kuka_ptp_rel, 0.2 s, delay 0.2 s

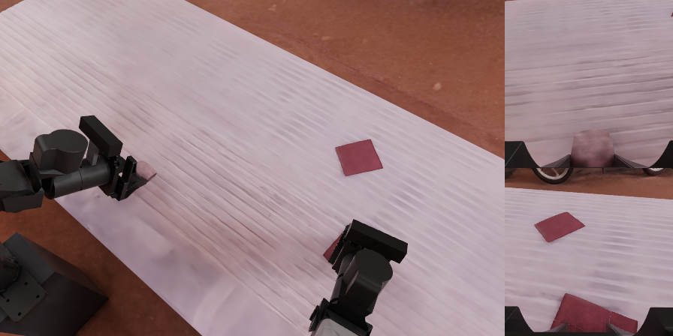R joints 8 114 51 38 -2 -1, 489 -234 14, 89 16 -43, 18 -98 1, 43. L joints -16 70 26 9 -10 -5, 314 241 54, 82 -7 -57, -10 -99 -3, 47. Camera 183 -193 698, 41 32 -86, 62 -79 0

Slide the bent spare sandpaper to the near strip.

R: PTP_REL {A1 2.23, A2 -4.05, A3 -5.50, A4 0.85, A5 0.54, A6 0.40}
L: PTP_REL {A1 -7.18, A2 0.80, A3 0.67, A4 -1.06, A5 -4.17, A6 -3.01}
L: GRIP(41.6)
